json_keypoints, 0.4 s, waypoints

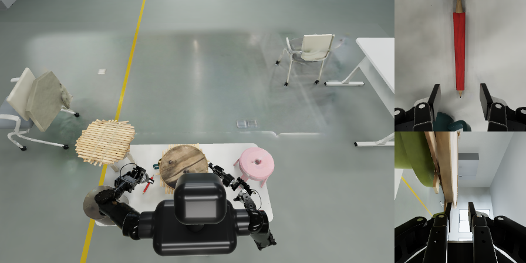R 359 -109 282, 70 71 0, 0 0 100, 24. L 347 324 54, 18 -8 -98, 43 90 0, 51. Camera -95 5 1431, 52 -3 -85, -2 -100 2
{"right": {"points": [274.6, -193.8, 282.3, 359.0, -108.6, 260.0, 359.2, -108.5, 303.6]}, "left": {"points": [324.5, 333.5, 171.5, 361.7, 355.8, 54.1, 331.4, 291.4, 53.8]}}

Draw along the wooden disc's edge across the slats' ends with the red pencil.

{"right": {"points": [274.8, -267.5, 299.0, 358.5, -184.3, 268.1, 360.7, -181.9, 312.2]}, "left": {"points": [324.6, 333.6, 171.6, 361.9, 356.2, 54.2, 331.3, 291.4, 53.9]}}
